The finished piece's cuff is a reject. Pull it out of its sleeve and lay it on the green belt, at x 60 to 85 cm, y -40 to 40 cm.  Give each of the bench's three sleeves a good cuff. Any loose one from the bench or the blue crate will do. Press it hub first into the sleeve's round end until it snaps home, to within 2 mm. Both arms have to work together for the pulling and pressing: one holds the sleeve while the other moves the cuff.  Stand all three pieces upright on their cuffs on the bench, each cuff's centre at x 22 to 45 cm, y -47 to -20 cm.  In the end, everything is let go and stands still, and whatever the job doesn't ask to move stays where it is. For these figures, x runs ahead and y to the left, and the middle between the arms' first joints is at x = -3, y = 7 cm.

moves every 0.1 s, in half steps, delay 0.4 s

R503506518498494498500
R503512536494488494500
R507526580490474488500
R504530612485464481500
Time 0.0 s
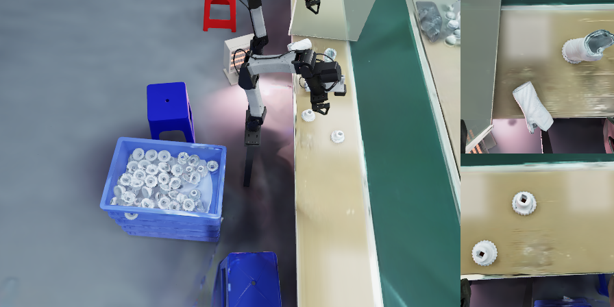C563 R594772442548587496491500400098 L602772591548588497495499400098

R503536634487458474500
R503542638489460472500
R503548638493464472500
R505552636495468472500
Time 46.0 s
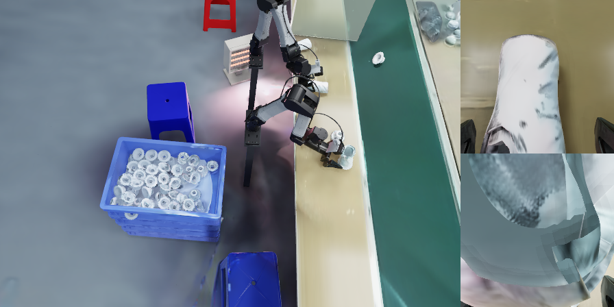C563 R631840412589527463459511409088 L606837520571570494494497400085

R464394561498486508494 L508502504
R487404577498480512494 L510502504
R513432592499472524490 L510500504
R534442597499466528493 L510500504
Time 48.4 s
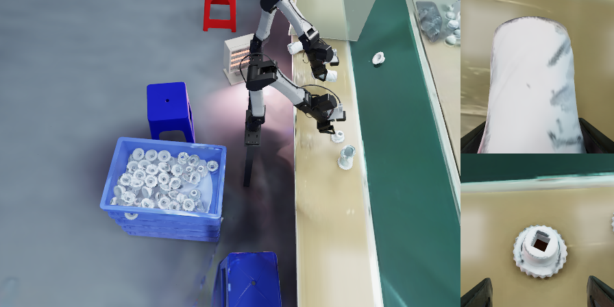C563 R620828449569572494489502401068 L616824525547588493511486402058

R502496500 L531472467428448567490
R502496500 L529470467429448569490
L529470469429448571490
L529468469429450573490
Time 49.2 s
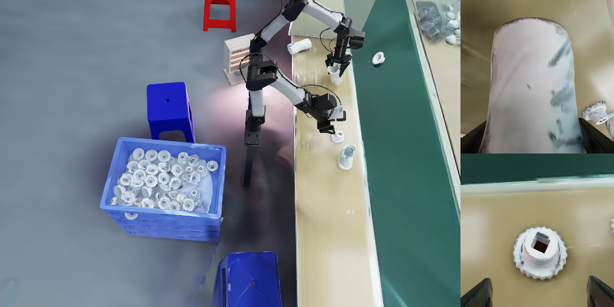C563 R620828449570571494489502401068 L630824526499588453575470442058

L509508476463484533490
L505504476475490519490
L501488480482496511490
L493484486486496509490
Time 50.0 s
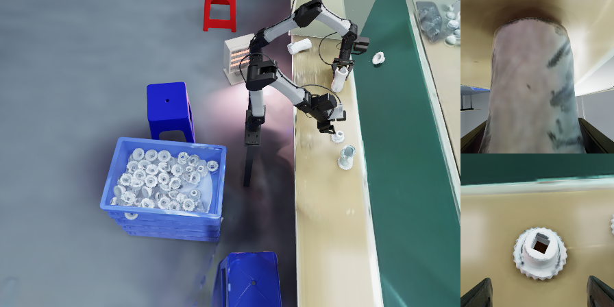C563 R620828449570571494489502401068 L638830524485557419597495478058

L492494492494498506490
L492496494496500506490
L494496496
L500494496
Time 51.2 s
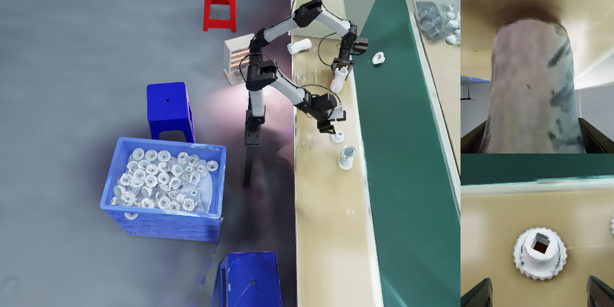C563 R621827449571570494489502401068 L637829523484553417598498480058

R536590493500502512500 L496524510494500500490
R524566495500502510500 L498520510
R514550495500502508500 L498518508
R504536498500502506500 L498516508
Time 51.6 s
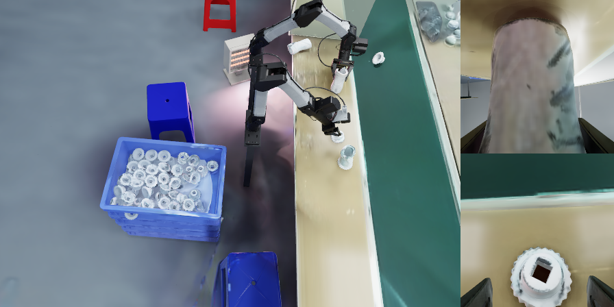C563 R628833448573568493489502401068 L637830522484551415598497480058

R498530498500500506500 L498516506
R494528498500502508500 L498516506500500500530
R492528498500502508500 L498516508500500500530
R492528498500502508500 L500512506500500500524
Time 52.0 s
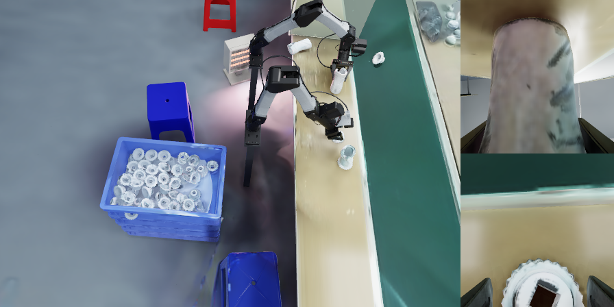C563 R633840447572569493489502401068 L637830522484549414598497480058

R492528498500502508500 L500512506
R492524498500500506500 L500510504
R494514498 L498506502
R496508498500500502460 L503492518
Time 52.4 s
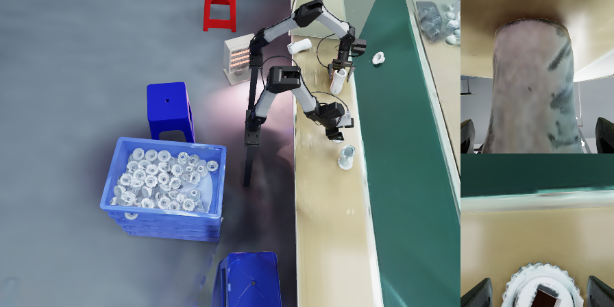C563 R634840447572569493489502401068 L637831523484549414598496480087

R496506498500500502460 L505480534
R496506498500500502460 L512454564499500486500
R496504500502500502462 L521430583497504468500
R498504500502500502462 L515418577492508438500
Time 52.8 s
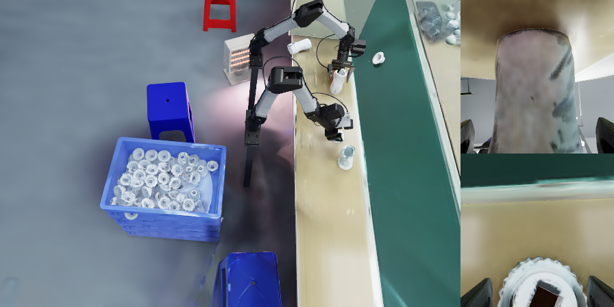C563 R633843447571571493489501401058 L637832523484548414598496480087

R498504502500500502462 L508408560489514410500
R498504502 L483404533488518392500
L471402517488522386500
R498484500508504498490 L462412511490522390500
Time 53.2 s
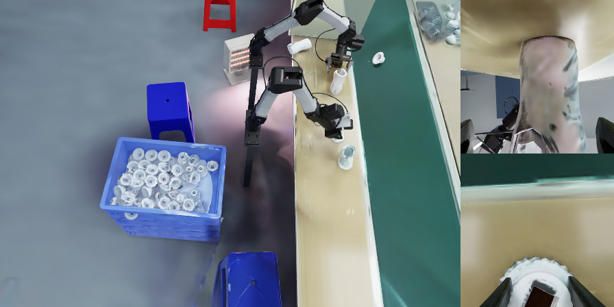C563 R633843447570571493489501401039 L636830534485548414598497481087

R498466500516508495490 L462422511492520392500
R498418510534514489490 L460426512494520392500
R499374516551522480490 L458426512496518392500
R511330538567524469490 L460424510500518392500
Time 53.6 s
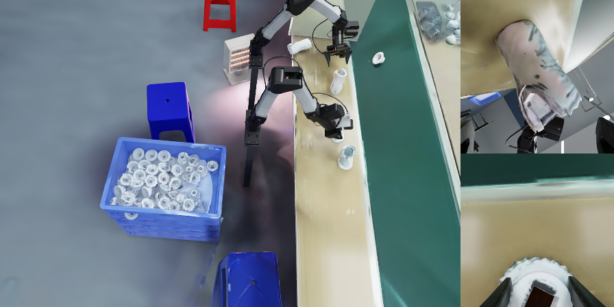C563 R633843447570571493489501401039 L635821541504545411581447477087

R520308557579522463490 L458426510504518394500
R516324593587514469490 L458430512506518394505
R505348620591504477490 L458432512508516392505
R498380648592492487490 L458434512512514389500
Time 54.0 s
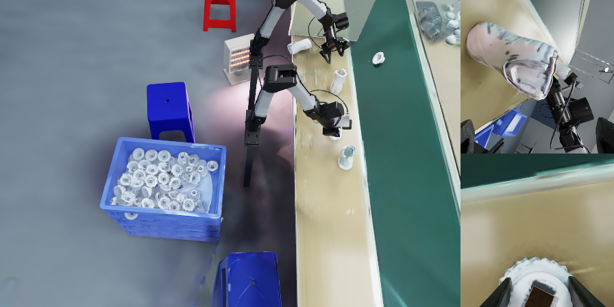C563 R630836449569573498482515403039 L630814544520535409536411474087

R490396668590484493490 L456436510514514391500
R487406677586478501490 L456436512516512393500
R487406677582474505490 L456440512518512393500
R485406673578470511490 L458442512520510393500
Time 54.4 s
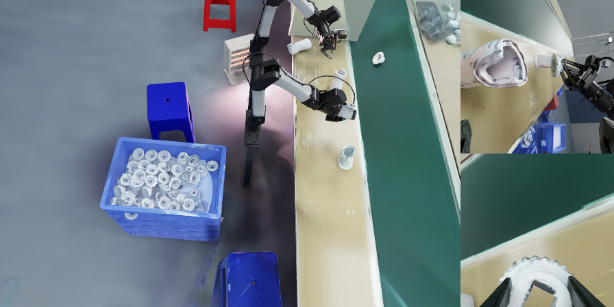C563 R632814461578560517478553418039 L625807546530523407480407471092

R483414673577468517490 L458442512522508393500
R475432673573464527490 L464448499522506401500
R467446673569460535490 L470450489523504407500
R456454664562460540490 L483460479517502429500
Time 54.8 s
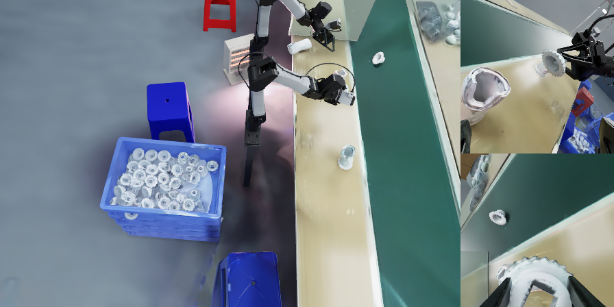C563 R631806484575550543483578439039 L621800548535512407437430468092

R452458656558460542490 L491468472512500450500
R454464620543466536490 L497476478507500470500
R461472590533472531490 L499480486503498484500
R474474551521484517490 L502482494502496490500
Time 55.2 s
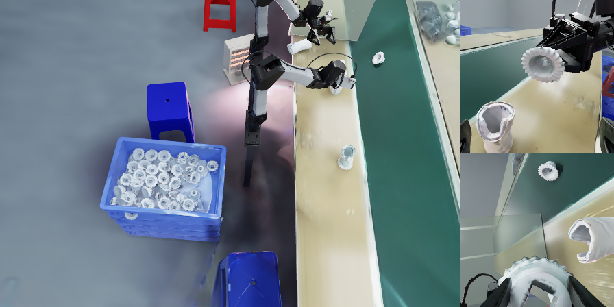C563 R628796514559535573482594470039 L616793549535502406408481465092

R483472531514490507490 L502484494502496492500
R489472518510494504490 L502484494502496492500
R493474514508494500490 L502482494502496492500
R493476514506494498490 L502484494500496494500
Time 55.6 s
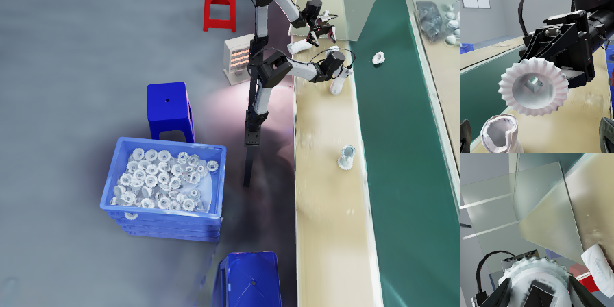C563 R623794532541527587469594485039 L615792547533501406406495467092

R493476514506494496490 L502486496
R492480512504494498490 L502492500
R494488506 L500494500
R498492502 L500496500
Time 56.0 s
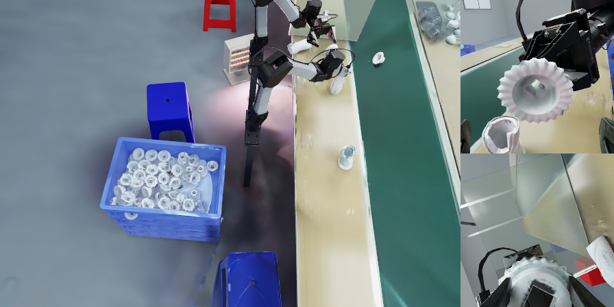C563 R622793533539526588466593488039 L615791547533500406406497467092

hold
hold
hold
hold
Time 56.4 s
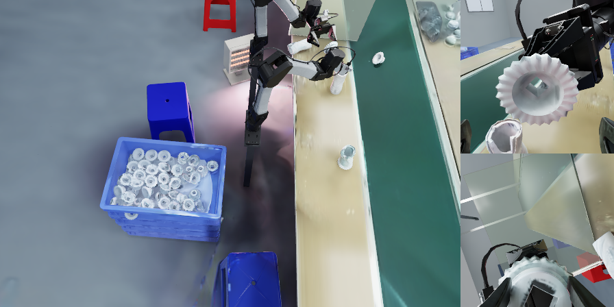C563 R622790535537524590467594489039 L615790546535500406406499465092

hold
hold
L504498488
L505496474
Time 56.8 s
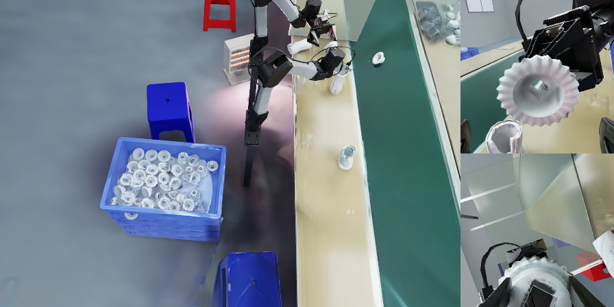C563 R621790535537524590467594489039 L615790546535500406406499465092

L514492453
L524490441
L530488451
L535490467500492498500
L529496483500494500500
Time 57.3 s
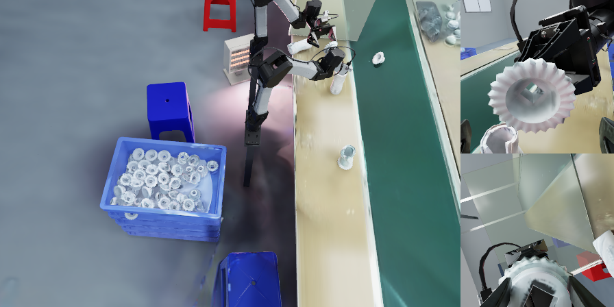C563 R621790535537524590467594489039 L615790543533500406406498467092

L524498495
L520498501
L516496499
L516496499
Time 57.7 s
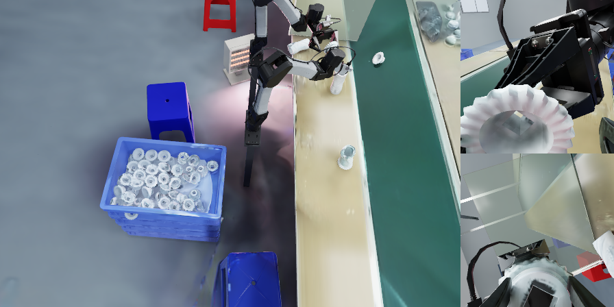C563 R622790535537524590467594489039 L616789535533500405405499467092

L514496499
L510498500500498500460
L506502500500500500460
L502502500500500500460
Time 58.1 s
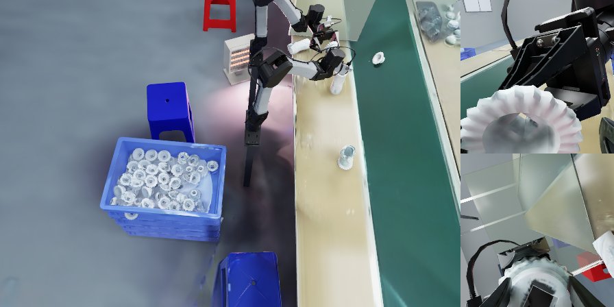C563 R622790535537524590467594489039 L617789535534500406406499466092

L500502500500500500460
L500500500500500500460
L500500500500500500460
R498500500500500498524
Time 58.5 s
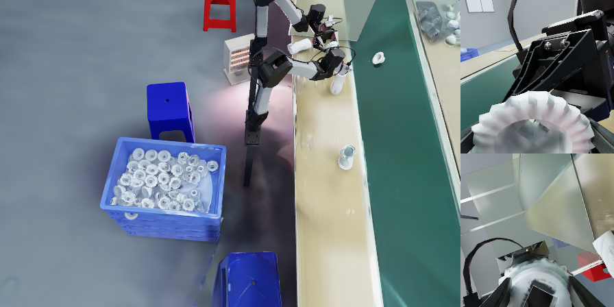C563 R622790535537524590467594489039 L619788535535500406406499465069

R498500500500500498524
R498500500500500500521
hold
hold
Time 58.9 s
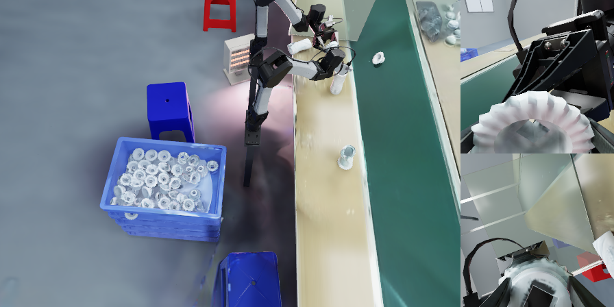C563 R622790535537524590467594489039 L619788535535500406406499465069

hold
R497498486496504488500
R493496474489506478500
R486492444474514453505
R485490419461522431505
R491510410447524416507
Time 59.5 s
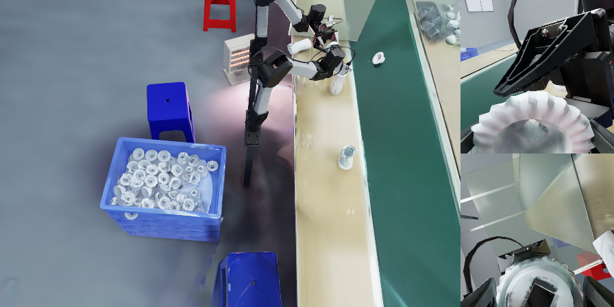C563 R621790535537524590467594489062 L619789535535500406406498465069

R501532410437526410505
R513574423426524409507
R520600435421522411505
R522622447413520415507
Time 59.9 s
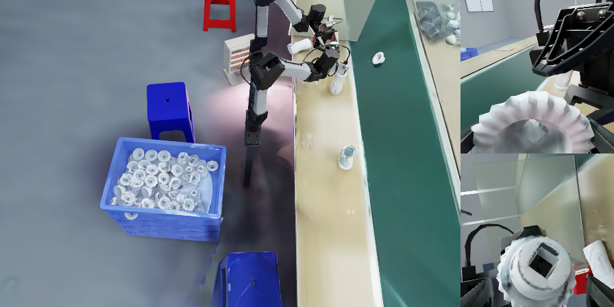C563 R616788530544523587488597480067 L619789535535500406406498465069

R524634453409520419505
R521652465403516426506
R519660469399516432500
R517654473398516436506
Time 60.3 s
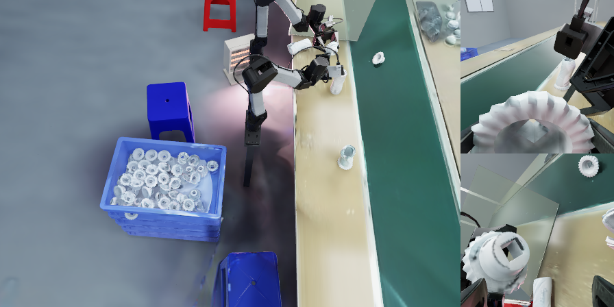C563 R616795520562520576531582452076 L619789535535500406406498465069

R517646475400516440505
R513622475414516455500
R509602474429514469500
R505562474453512482500
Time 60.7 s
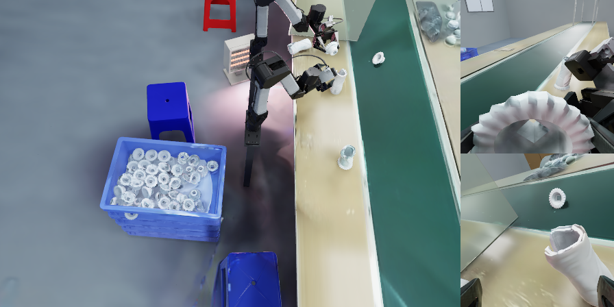C563 R619813518574518564555537425083 L619789535535500406406498465069

R501542478470510493500
R499530480482508499500
R497526484488506502500
R497526484492506504500
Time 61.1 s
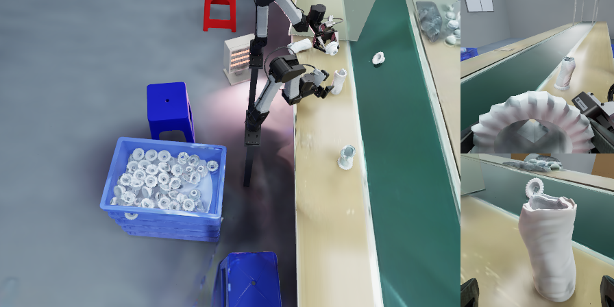C563 R621828517581519555557492418087 L619789535535500406406498465069

R497526486494506504500
R498524488494506504500
R498516490496504504500
R498506494
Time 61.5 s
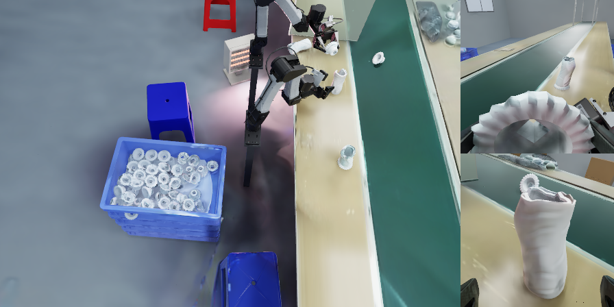C563 R622829516583520553556484418087 L619789535535500406406498465069

hold
hold
hold
hold
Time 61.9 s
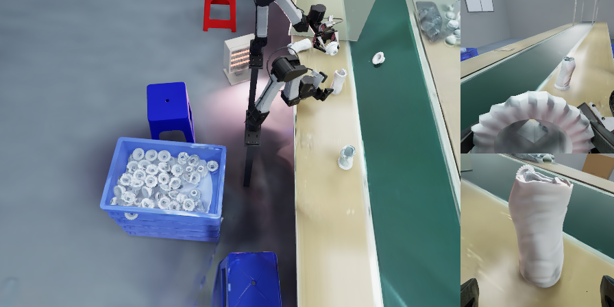C563 R621832515584523550554483417087 L619789535535500406406498465069

R514506507
R529512515
R561520532
R586520545
R592514549502500494500
R586508545
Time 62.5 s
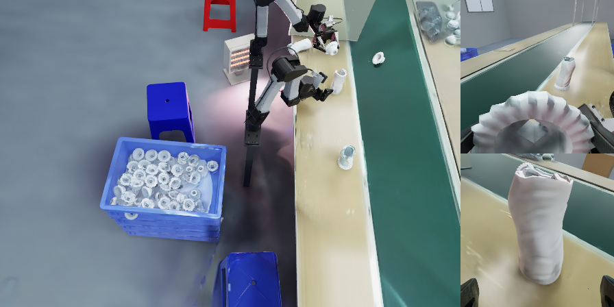C563 R621833515584524549554483417087 L619789535535500406406499465069

R567500531
R551494522
R530492511
R520494505
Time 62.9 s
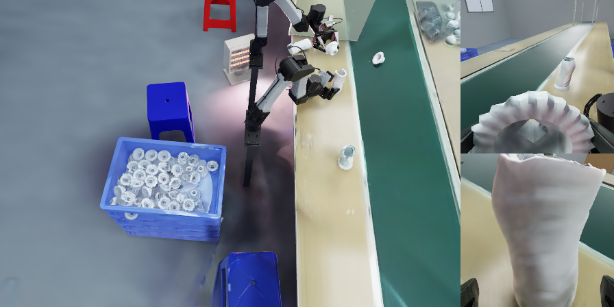C563 R633838521583525549554483418087 L619789535535500406406499465069

R514494501
R514496501
R514494501
R514494501
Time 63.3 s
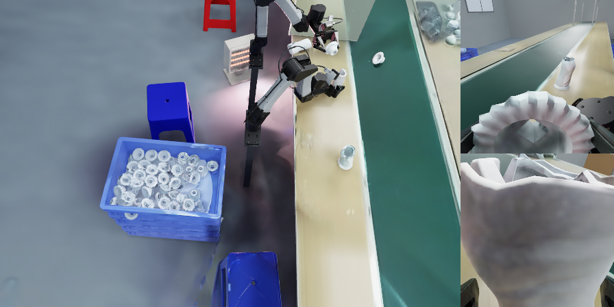C563 R639839525584524549554482418087 L619789535535500406406499465069

R510496502502500500460
R504498502502500500460
R502498502500500500460
R498500502502500500460
R500500500502500500460
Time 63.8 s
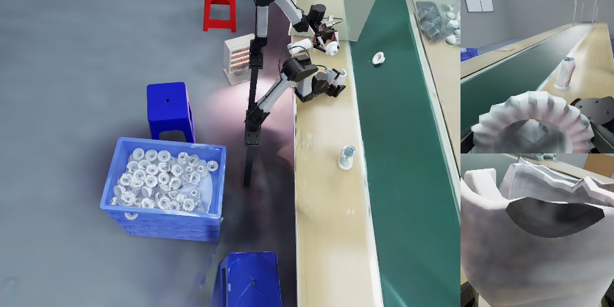C563 R640838525584523549554482417087 L619789535535500406406499465069

R500500500500500500460
R496482498502500502490
R490464494504500502490
R483422485518504511490
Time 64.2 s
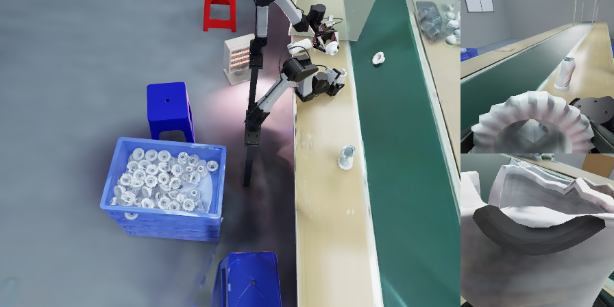C563 R641838525584523549553482417057 L619789535535500406406499465069

R475382475533508519490
R479350465557514526490
R486334458577522529490
R488354454590526541490 L500500496
R484374455596528548490 L502500494
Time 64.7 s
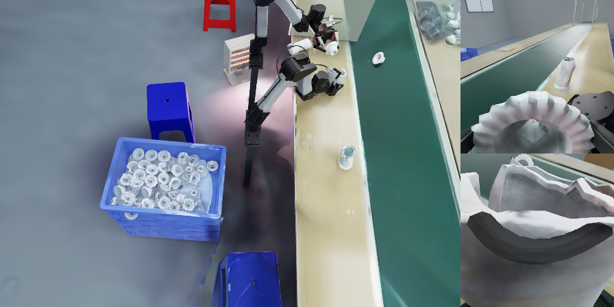C563 R639837524583530548553486417057 L619789535535500406406499465069

R486380458598530550490 L504500488
R491368462602532546490 L507500486
R495356474604534542490 L507500486
R493354480604532542490 L510502488
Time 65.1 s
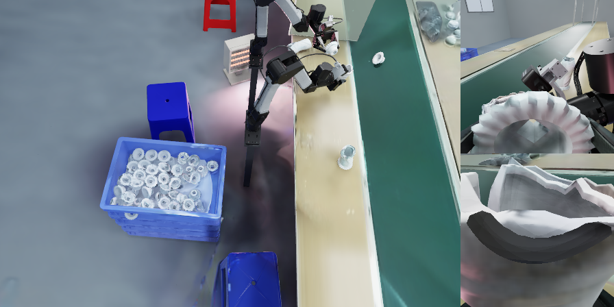C563 R637818518582532547541523412057 L619789535535500406406499465069

R486370505600526544490 L510506492
R481386523598522544490 L510506496
R479408533579516535490 L510506498
R481426531563510526490 L508508498
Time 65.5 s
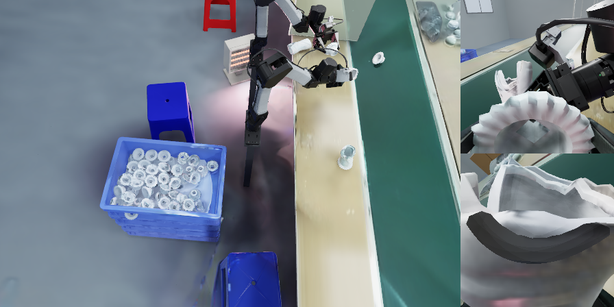C563 R635806512581537546511567426057 L618788533534499406406499466069

R481438527541504512490 L508508498
R485442519526500501490 L508508498
R486446513516500495490 L506510498
R488446510512498492490 L504510500
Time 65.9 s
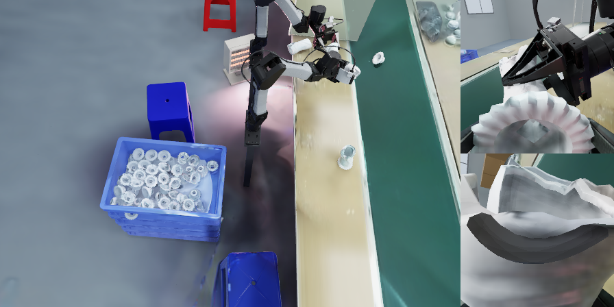C563 R634796513579538549484588456057 L619788532535499406406500465069

R490444508510498490490 L502506500
R490446508508498490490
R492452506506498490490
R494470504504498494490
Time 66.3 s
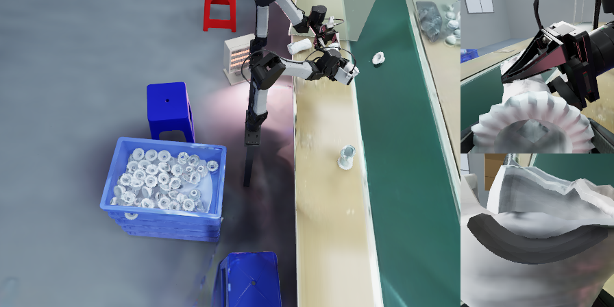C563 R633795515577539551474592470057 L619788532535500406406499465069

R496490502
hold
hold
hold
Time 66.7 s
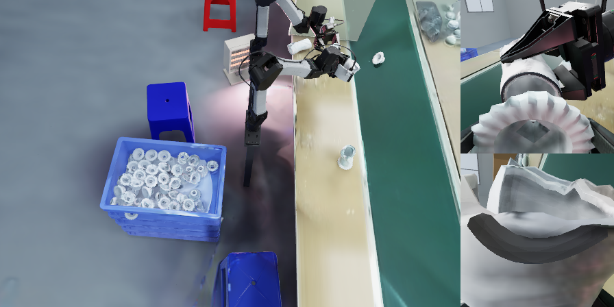C563 R633790516578534553478593473057 L620789532535500406406498465069

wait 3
L504496494
L507492486
L509490480
L511490480
L510494488
L508498496
hold
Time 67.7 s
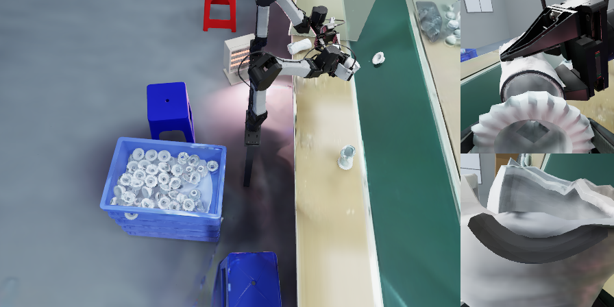C563 R632788517578533553478594473057 L620788530534500406406499466069

hold
L504500492
L505500484500502500490
L507500480
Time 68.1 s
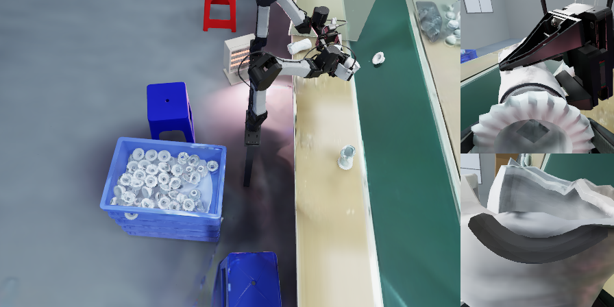C563 R632788517578533553478594473057 L621787528535500406406499465069

L509500480
L507496486
L504496494
L502496498
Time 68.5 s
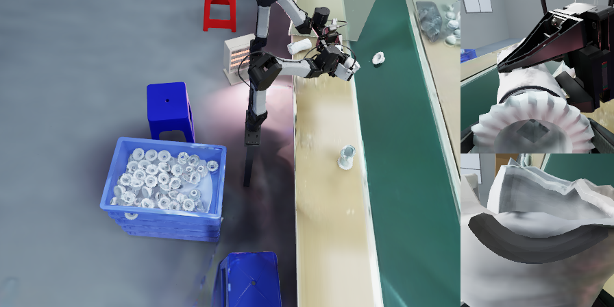C563 R632788517578533553478594473057 L622787527534500406406498466069

L502496498
L502496498
L502496498
L502496500
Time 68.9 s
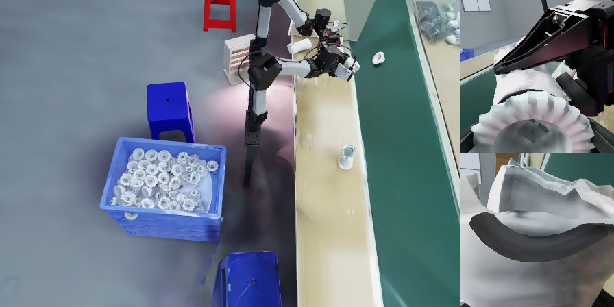C563 R632788517578533553478594473057 L622787525534500406406498466069

L502496500
L502496500
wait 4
R489502518502490500490 L500498492
R477502537504482502490 L499498484500502500490
R462500557506470504490 L497498476
R445500578508460506490 L495498470500506500490
R432498597510450506490 L491498466500508500490
R416498611512442508490 L489498462500510498490
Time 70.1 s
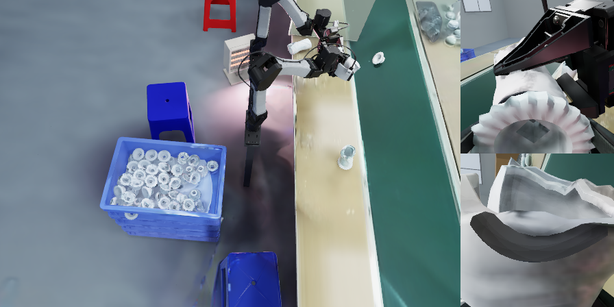C563 R632788517578533553479594473057 L623787524534500406406498466069

R416498611512440508490 L489498464500508498490
R416498611512440508490 L489498466500508500490
R416498611514440507490 L487498468500508498490
R416498611514440507490 L487498468500508498490
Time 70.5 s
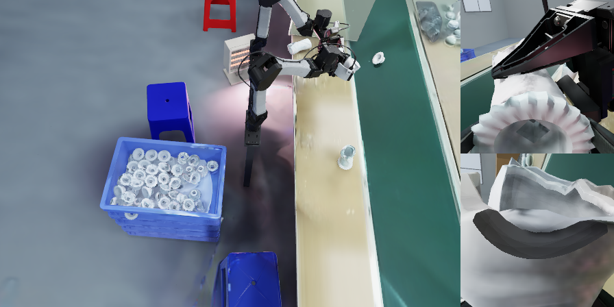C563 R632788517578533554479594474057 L623787523534500406406498466069

R416498611514440507490 L487498468500508500490
R416498611512440508490 L487498468500508500490
R416498611512440508490 L487498468500508498490
R416498611514440507490 L487498468500508498490
R449500570508462506490 L493500480500504500490
R481504529504484502490 L500500492500500500490
R500504498500500500490 L502500498
R517506469496514500490 L504500506500496500490
R515506471496512500490 L504502506500498500522
R513506473498512500490 L502502504500498500522
R511506480498510500490 L502502504500498500518
R509506482498508500490 L498508504
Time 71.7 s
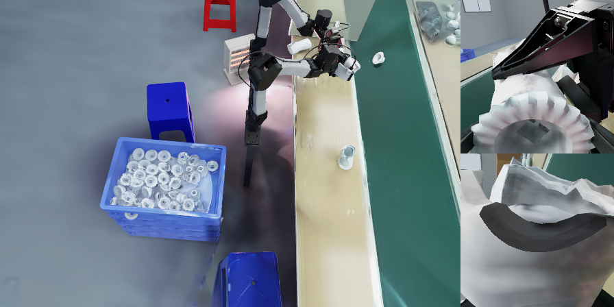C563 R633788516579533553479594473056 L624787523534500406406498466069

R509506482498508500490 L498508504
R509506482498508500490 L496508504
R515506463494510496490 L491510518500490510500
R518506445488510494490 L485510533501482518500
